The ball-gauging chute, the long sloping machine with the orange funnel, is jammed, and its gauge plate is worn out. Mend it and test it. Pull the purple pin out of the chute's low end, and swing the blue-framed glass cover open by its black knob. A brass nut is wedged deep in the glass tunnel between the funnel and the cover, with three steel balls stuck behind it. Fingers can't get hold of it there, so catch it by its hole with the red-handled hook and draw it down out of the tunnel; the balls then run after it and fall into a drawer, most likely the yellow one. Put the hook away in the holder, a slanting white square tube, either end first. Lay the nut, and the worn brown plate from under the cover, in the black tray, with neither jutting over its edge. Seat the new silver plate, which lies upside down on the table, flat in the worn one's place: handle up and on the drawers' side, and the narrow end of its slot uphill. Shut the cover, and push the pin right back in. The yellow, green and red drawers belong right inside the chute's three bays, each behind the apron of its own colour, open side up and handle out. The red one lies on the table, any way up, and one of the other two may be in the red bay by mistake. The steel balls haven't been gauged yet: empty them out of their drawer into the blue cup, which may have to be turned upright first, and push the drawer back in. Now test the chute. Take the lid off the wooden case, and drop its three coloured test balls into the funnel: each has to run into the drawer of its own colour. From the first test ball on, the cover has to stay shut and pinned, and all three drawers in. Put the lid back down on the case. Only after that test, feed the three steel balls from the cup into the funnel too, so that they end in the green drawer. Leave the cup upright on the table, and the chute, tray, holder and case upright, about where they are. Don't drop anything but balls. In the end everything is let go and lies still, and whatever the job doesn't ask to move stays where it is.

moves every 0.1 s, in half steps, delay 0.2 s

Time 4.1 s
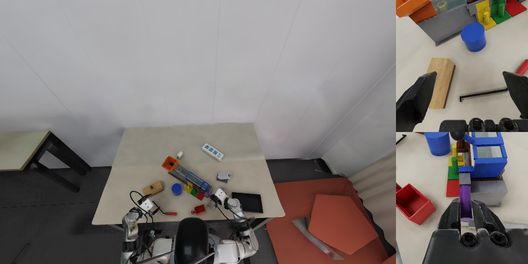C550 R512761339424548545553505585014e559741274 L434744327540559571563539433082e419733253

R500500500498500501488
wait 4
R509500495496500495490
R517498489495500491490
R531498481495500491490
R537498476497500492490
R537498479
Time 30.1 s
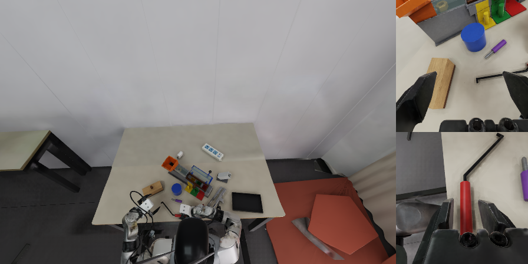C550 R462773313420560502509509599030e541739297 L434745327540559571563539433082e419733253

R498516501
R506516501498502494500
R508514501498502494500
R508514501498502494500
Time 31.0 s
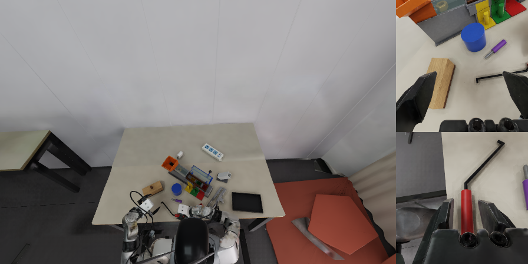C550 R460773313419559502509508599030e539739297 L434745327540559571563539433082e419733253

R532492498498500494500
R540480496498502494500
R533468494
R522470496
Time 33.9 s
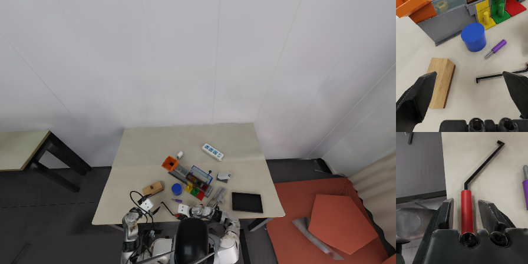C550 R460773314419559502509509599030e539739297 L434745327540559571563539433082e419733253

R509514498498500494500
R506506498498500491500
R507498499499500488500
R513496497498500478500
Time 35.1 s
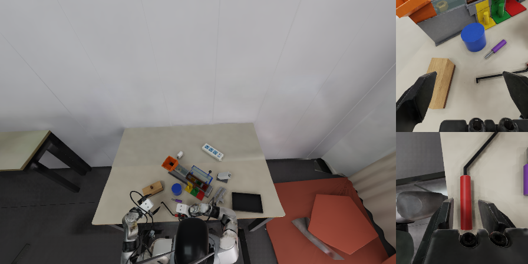C550 R465773313434575499510509599030e535735302 L434745327540559571563539433082e419733253

R494492502
R494494502
R496496501
R497496500
hold
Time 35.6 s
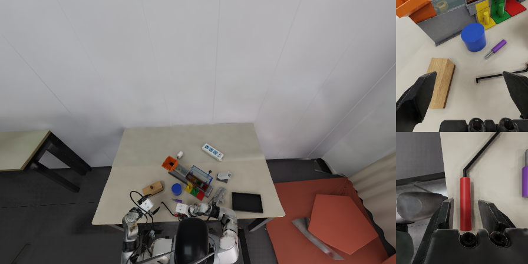C550 R464773313433574500510509599030e535735302 L434745327540559571563539433082e419733253

hold
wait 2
R496504501
R493510501
R490514503
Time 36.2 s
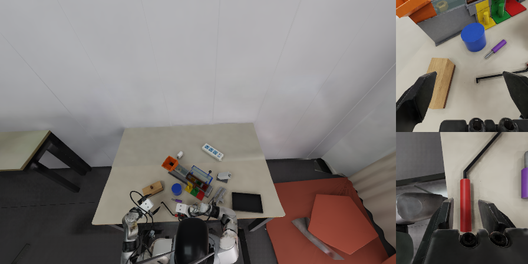C550 R464772313433574500509509599030e535735302 L434745327540559571563539433082e419733253

R492516503
R494514502
R494514502
R498512501
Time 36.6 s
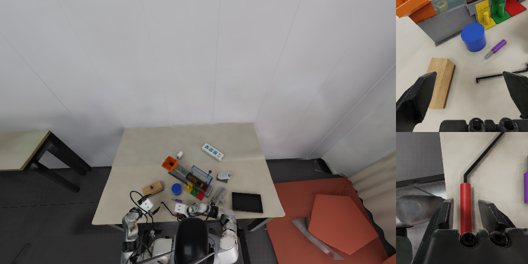C550 R462774314432574500510509599030e534736302 L434745327540559571563539433082e419733253

R500508500
R503506500
R503506500
R503506500
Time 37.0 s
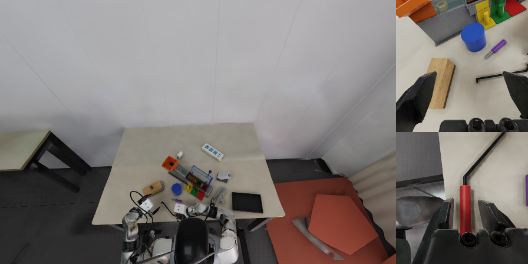C550 R461774314432573500510509599030e533736302 L434745327540559571563539433082e419733253

R503506500
R503506500
R503504500
hold
R502502499499500498471
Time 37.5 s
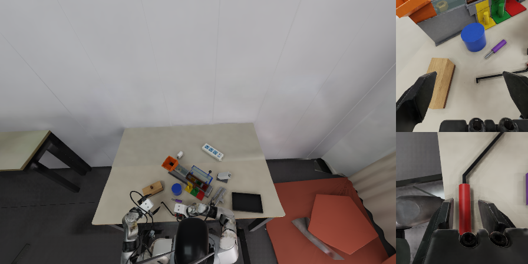C550 R461775314433574500510509599030e533736302 L434745327540559571563539433082e419733253

R500500500499500498471
R500500500499500498484
R500500500499500498486
R501500502502500499486
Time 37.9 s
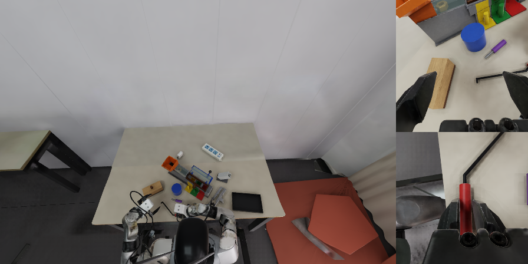C550 R461775314433574500510509599015e533736302 L434745327540559571563539433082e419733253

R503500500502502499486
hold
hold
hold
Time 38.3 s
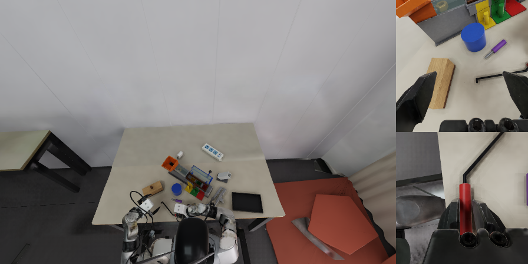C550 R461775314433574500510508599015e533736302 L434745327540559571563539433082e419733253

hold
R503478500
R505456503503500500490
R522424518515504506490
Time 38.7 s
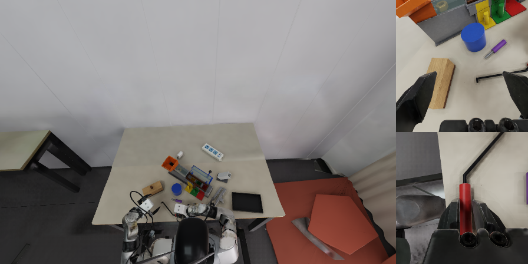C550 R462775313434575500510509599015e534735302 L434745327540559571563539433082e419733253

R536404533527508509490
R557396544536512507490
R561390546542514505490
R570398550544514498490
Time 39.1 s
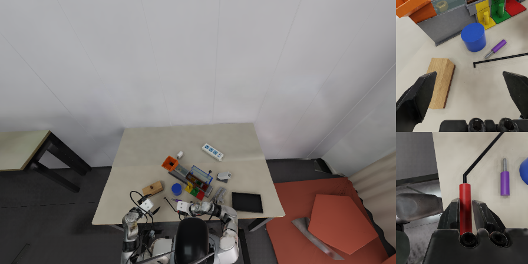C550 R468761318433573512514497599015e538732304 L434745327540559571563539433082e419733253

R568404548545514493490
R571418548543514487490e540434512
R569428545540514484490e542426508
R566442542538512478490
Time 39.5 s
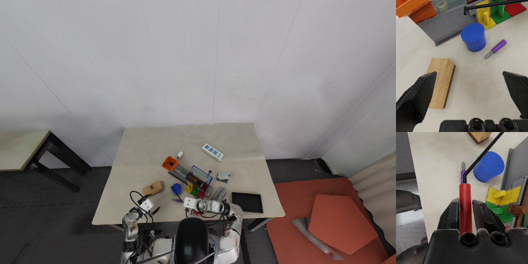C550 R481745327438570536522471593015e545724305 L434745327540559571563539433082e419733253

R553452535534508476490
R555464538533508471490
R554472539532508470490e521438494
R548482539531508465490e516442495
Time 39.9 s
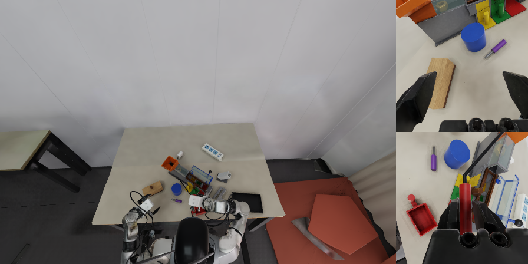C550 R493737334452569554520448583015e550713306 L434745327540559571563539433082e419733253

R543490535530506467490
R535502531528502465490
R538504536530504464490
R533508535530500464490
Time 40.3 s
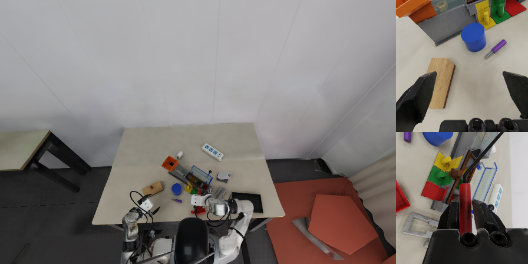C550 R501735339468567567508431572015e551705305 L434745327540559571563539433082e419733253

R530512535532500462490e487478505
R524516534533498464490
R518524532530496464490
R516532533531496465490
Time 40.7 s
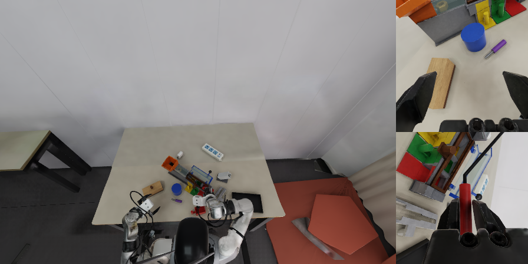C550 R506738343481560577489420559015e549702307 L434745327540559571563539433082e419733253

R514532537534496466490
R511520527524498476490
R507518522521498481490
R506518521520498484490
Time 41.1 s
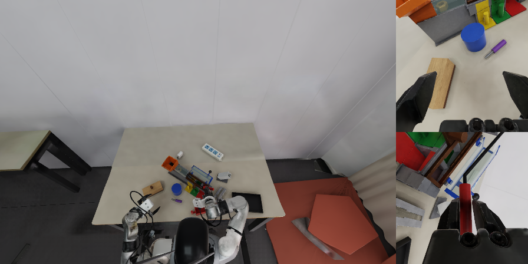C550 R507744347488551585472416546015e544704309 L434745327540559571563539433082e419733253

R500520520519496485490
R504518518517498486490
R501506517514498492490
R501508514512498493490e484494505
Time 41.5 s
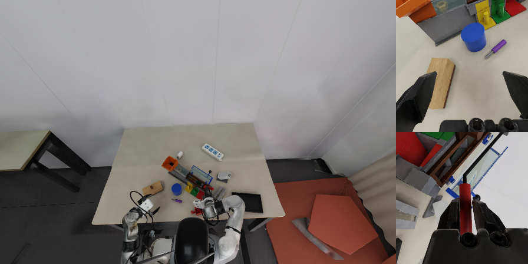C550 R507748349490545589463415538015e541707311 L434745327540559571563539433082e419733253

R503508513509498493490e484492505
R500510513509498493490
R503510513512498493490
R500504513512498496490
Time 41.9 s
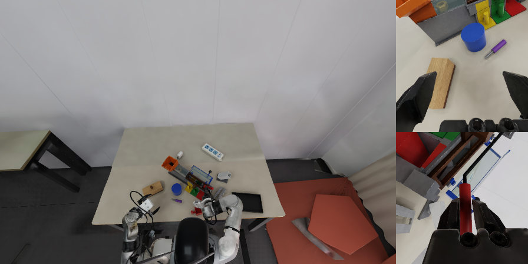C550 R507751350491541591458416534015e538707311 L434745327540559571563539433082e419733253

R500498510509498498490e488492504
R500492510507500499490e490484503
R502496506
R502498506
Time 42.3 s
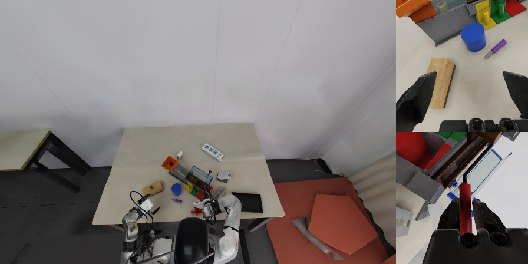C550 R507751351490538592456416530015e537708312 L434745327540559571563539433082e419733253

R501494507
R499494506
R498494504
R500496503
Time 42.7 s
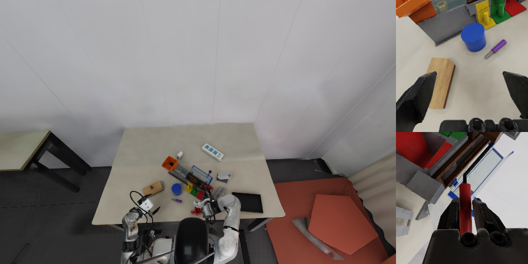C550 R507752351491538592456416531015e536707312 L434745327540559571563539433082e419733253

hold
hold
hold
R492496509
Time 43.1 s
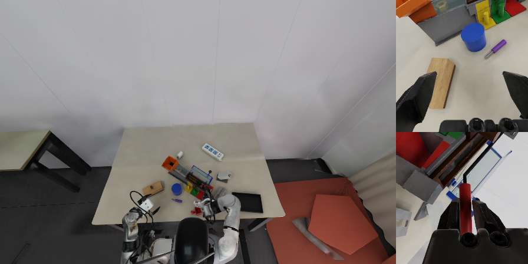C550 R507751352491537592456415530015e536707312 L434745327540559571563539433082e419733253

R484494515501500502490
R473492524
R468492528501502502490
R459490532e448472505
R458490531e446472502
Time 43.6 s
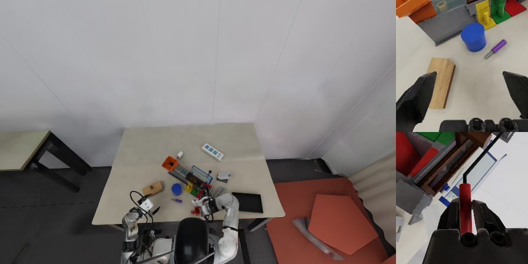C550 R503749355490536593457415528015e532704312 L434745327540559571563539433082e419733253

R475498520
R484502518
R484500518
R476494521
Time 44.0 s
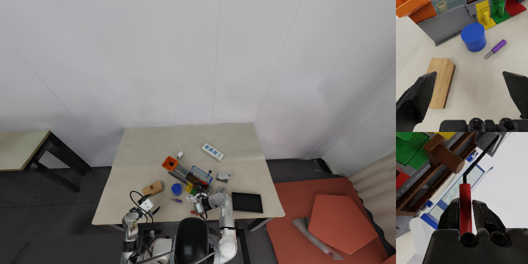C550 R496748359490536593457414528015e524701313 L434745327540559571563539433082e419733253

R482496519
R485498517
R490498513
R493504511
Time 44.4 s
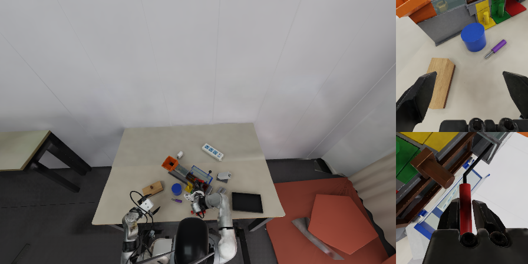C550 R492748362490536593457414529015e520701313 L434745327540559571563539433082e419733253

R496510508
R499508506
R504510505
R502512503
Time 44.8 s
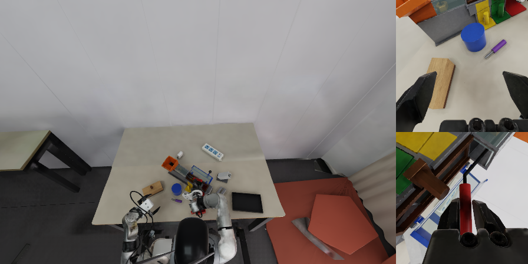C550 R490748363490536593457414528015e518701312 L434745327540559571563539433082e419733253

R502510503
R504506502
R505504503
R506504501
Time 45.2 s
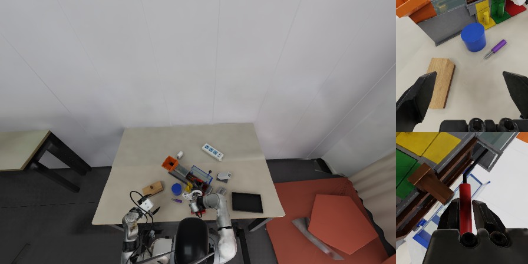C550 R490750363490536593457414528015e518702312 L434745327540559571563539433082e419733253

R506504501
R506502501
R504502502
R504502502
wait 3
R506504495
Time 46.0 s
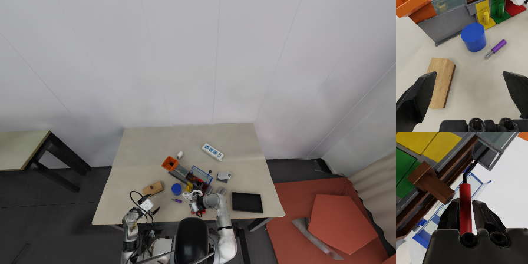C550 R490750363491535593457414528015e519702312 L434745327540559571563539433082e419733253

R512504493
R523506484
R528508478
R535510473
R538510470
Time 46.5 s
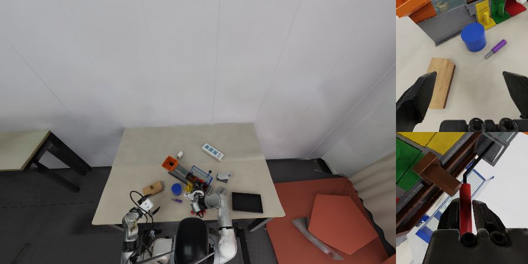C550 R494750362491535593457414528015e522703313 L434745327540559571563539433082e419733253

R538508468
R538508468
R538508468
R539508469e529496498
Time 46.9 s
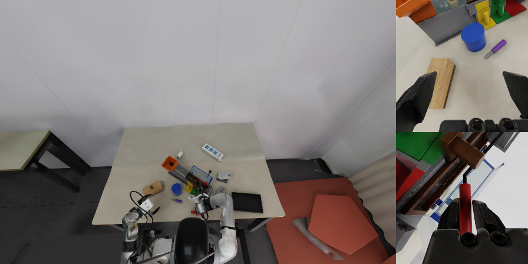C550 R501752358491534593457414528015e528704313 L434745327540559571563539433082e419733253

R539508469e526494497
R538510468
R537508469
R535508470
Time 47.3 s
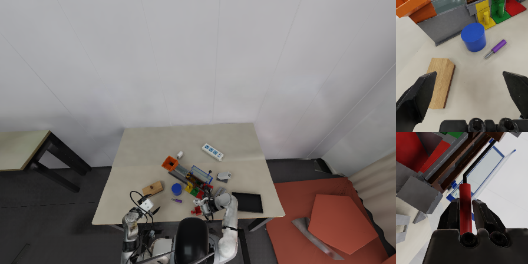C550 R509753353492535593457414528015e534705312 L434745327540559571563539433082e419733253

R521504478
R516502482
R515502483
R512490486
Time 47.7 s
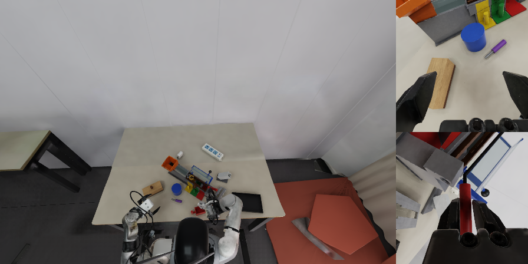C550 R514754349492535593457414529015e539705311 L434745327540559571563539433082e419733253

R504480492
R499472493
R498472494
R495482494
